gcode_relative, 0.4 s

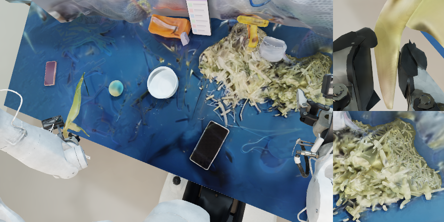R 463 -245 240, 82 11 -56, 14 -99 0, 120. L 117 581 129, 10 80 -59, 56 -54 -63, 14. Camera 333 -126 775, 0 41 -91, 26 -88 -40

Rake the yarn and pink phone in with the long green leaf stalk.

T2 G91 G1 X-5.2 Y57.8 Z3.4 A0.1 B1.0 C0.2 S0.0
